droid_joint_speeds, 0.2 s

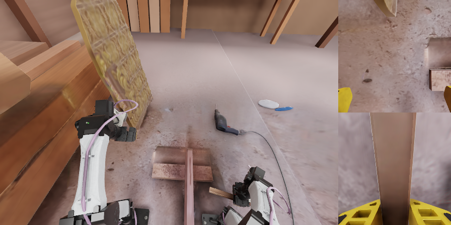R joints -36 63 30 -57 0 66, 112 -311 43, 0 1 -100, -98 21 0, 24. L joints 13 78 98 -84 5 10, 276 278 317, 46 2 -89, 2 -100 -1, 94. Camera -59 37 842, 69 4 -72, 7 -100 1

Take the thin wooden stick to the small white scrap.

[0.01, -0.01, -0.01, -0.01, 0.00, 0.01, 0.87, 0.00, 0.00, 0.00, 0.00, 0.00, 0.00, 0.00]
